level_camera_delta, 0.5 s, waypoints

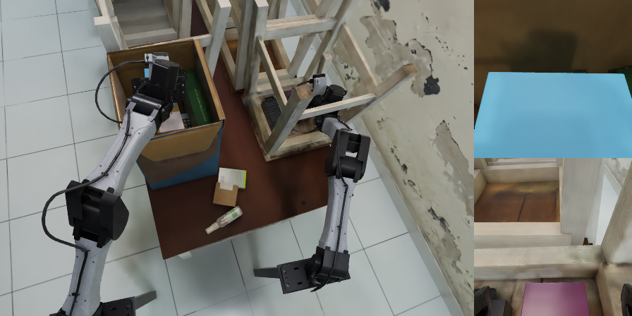R 382 932 701, -28 39 88, 96 2 29, 90. L -155 722 527, -19 60 78, 98 8 18, 97. Camera 1082, 10 92 38, 99 -11 0

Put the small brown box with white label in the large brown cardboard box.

R500500500501500500501 L500440490499500500501
